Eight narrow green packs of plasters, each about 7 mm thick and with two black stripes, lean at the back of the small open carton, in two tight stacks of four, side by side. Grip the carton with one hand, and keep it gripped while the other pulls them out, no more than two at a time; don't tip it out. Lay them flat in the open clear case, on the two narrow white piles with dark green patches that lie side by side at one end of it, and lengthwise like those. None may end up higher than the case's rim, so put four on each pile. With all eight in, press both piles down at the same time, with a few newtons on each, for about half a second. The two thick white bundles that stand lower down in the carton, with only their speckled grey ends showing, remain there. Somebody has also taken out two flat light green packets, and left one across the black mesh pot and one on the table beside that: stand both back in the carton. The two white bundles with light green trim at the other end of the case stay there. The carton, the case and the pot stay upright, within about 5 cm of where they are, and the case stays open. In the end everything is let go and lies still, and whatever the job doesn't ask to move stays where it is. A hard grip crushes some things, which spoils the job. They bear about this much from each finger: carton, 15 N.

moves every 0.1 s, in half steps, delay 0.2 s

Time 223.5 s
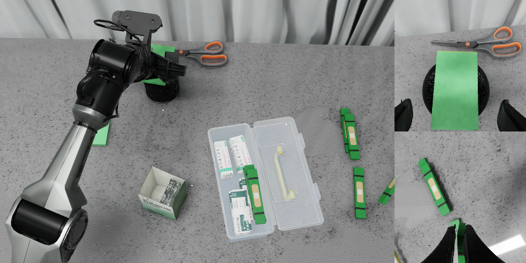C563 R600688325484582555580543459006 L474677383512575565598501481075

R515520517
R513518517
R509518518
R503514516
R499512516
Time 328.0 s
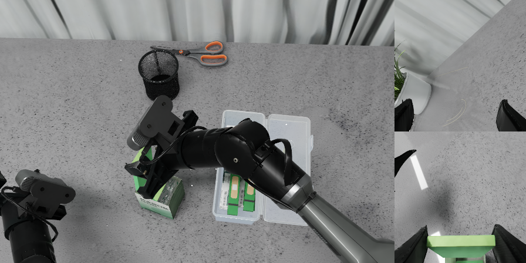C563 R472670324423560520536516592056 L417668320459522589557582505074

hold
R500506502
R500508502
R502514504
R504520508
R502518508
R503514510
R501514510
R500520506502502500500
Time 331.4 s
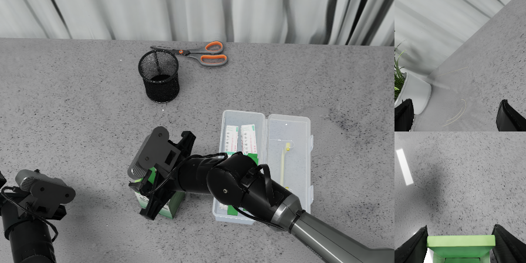C563 R471686323426562527537504593056 L417668320459522589557582505074

R494522498
R494528498
R494530498504500498500
R494530496
R494530496
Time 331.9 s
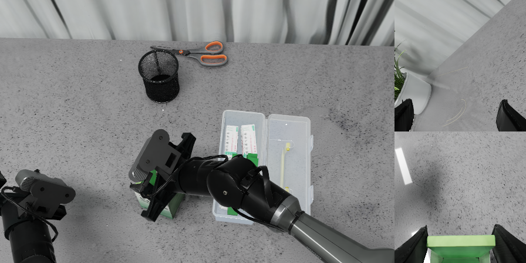C563 R471688323426561527536502593056 L417668320459522589557582505074

R494524498
R494518498
R494516498
R494518498
R496518498
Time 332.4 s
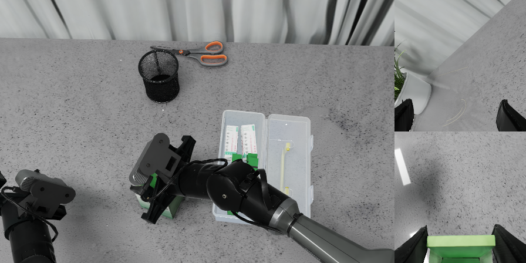C563 R471689323426561528537502593056 L417668320459522589557582505074

R496518498
R496516498
R498510498
R500504500
hold
hold
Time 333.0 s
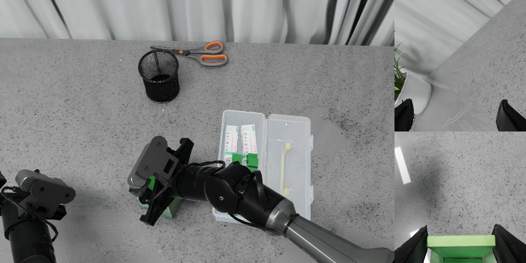C563 R470691322426562528536501593056 L417668320459522589557582505074

hold
R500500500500500498514
R500500500500500498513
R500500500498500500508
hold
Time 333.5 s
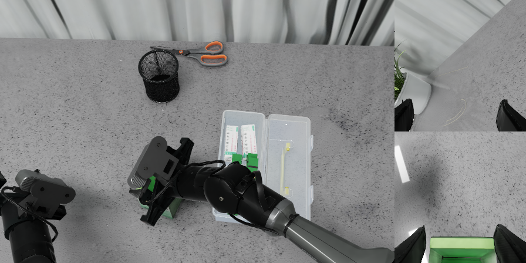C563 R471692323427562528536500593067 L417668320459522589557582505074

hold
hold
R500496498
R500496498
R508482496
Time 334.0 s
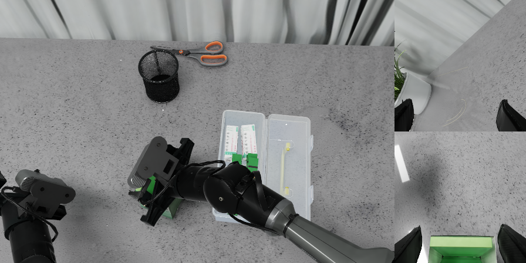C563 R471692322427562528536501593067 L417668320459522589557582505074

R516468491
R527454485498502500500
R535442484496506498500
R542458492488518497500
R542478498480528495500
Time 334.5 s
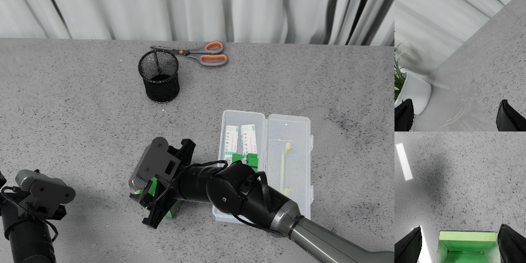C563 R473687319427563526535502594067 L417668320459522589557582505074

R548494507476538493495
R551498511473542491495
R553498513477544491491
R553500513479544491493
R553502515481546491500
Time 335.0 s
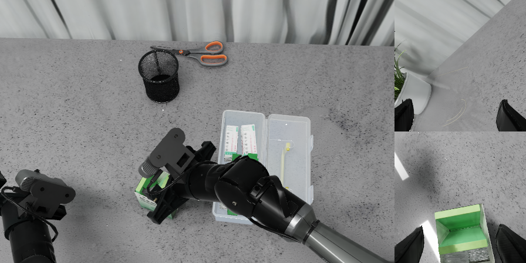C563 R482685319437572531557515581060 L417668320459522589557582505074

R553506515483548491500
R553508515485548491500
R553510513487548489500
R553514513491548488500
R553516515493550488500
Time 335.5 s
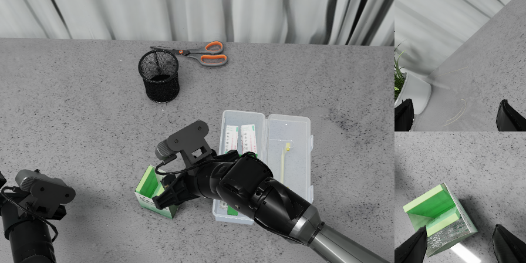C563 R491686319452579537578520559057 L417668320459522589557582505074

R555518515497550486500
R559522515497550484500
R561528515499550482500
R563532517501550480500
R565538517505550478500
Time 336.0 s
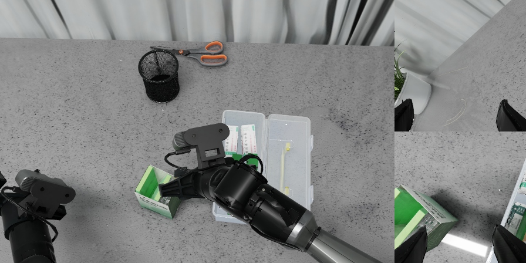C563 R500688319471584546595519525057 L417668320459522589557582505074

R569544516507550476500
R571544520503542474500
R567538524501532474500
R557528521501520476500
R549530521497512480500
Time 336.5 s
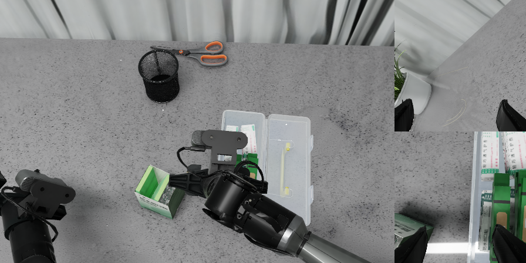C563 R507693319490586550599513497057 L417668320459522589557582505074

R543532522493508482500
R541534518491506482500
R535534514489502483500
R533528512491502484500
R533526512491502484500
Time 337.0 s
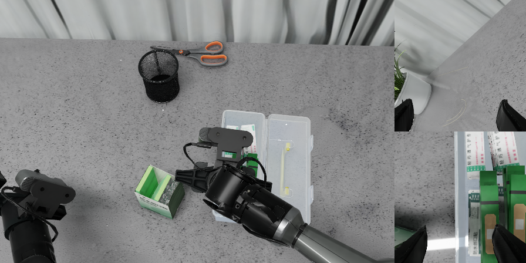C563 R509696320494589546599511492057 L417668320459522589557582505074

R533526512491502484500
R533526512491502484500
R533520510495502484500
R530516508497502484500
R530512508499502486500
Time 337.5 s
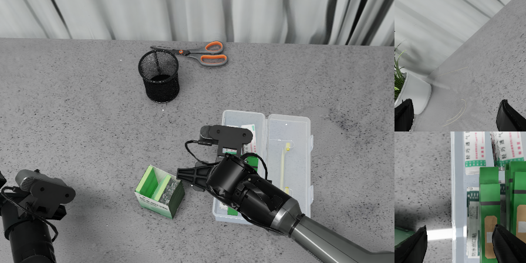C563 R510699321493592539599511492057 L417668320459522589557582505074

R530512508501502486500
R530512508501502484500
R530512508501502484500
R528510506501502486500
R522508505501502490500
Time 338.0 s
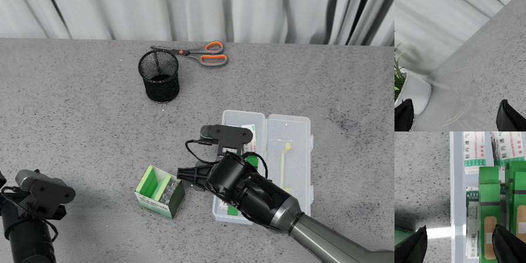C563 R511700321495592539599509491057 L417668320459522589557582505074

R514506503500502494500
R508504500
R504502500
hold
hold
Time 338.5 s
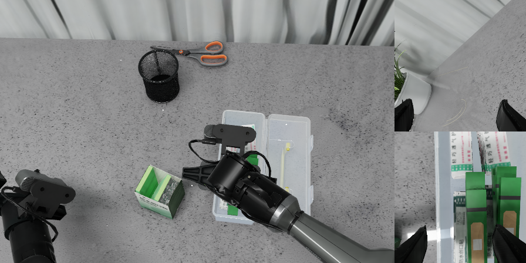C563 R513701322499592539599505491057 L417668320459522589557582505074

hold
R500504502502500498500
R500506506504502496500
R501508510506502494500
R499508512508502494500
R496506508506502496500
R492506506
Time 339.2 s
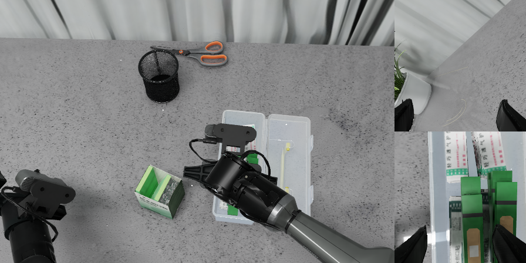C563 R515702324503591541599502489057 L417668320459522589557582505074

R490508503502498498500
R490510503500498498500
R490508503
R490508501498498502500
R488508501496498502500
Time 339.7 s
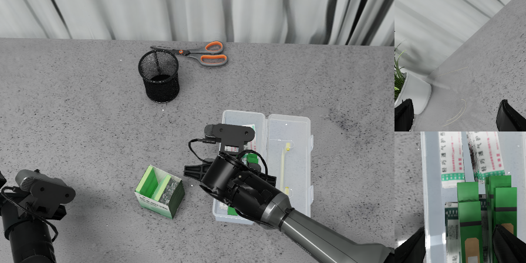C563 R515704324506591541599499488057 L417668320459522589557582505074

R488512501494498502500
R488514501494498502500
R492516498492498502500
R500500500500500500500
R500500500
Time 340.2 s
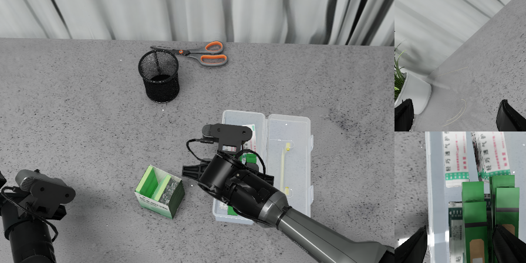C563 R514705325505592540599499489057 L417668320459522589557582505074

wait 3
R500500498
R498498498
R498494498
R500490498
R498486498
R496484498
